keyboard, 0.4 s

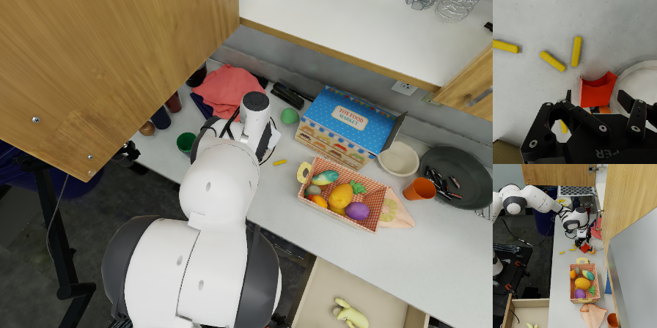R 25 818 418, -2 99 10, -19 -10 98, 84. Camera 1053, 0 92 40, 100 0 0

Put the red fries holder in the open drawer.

> f11 w1 x1
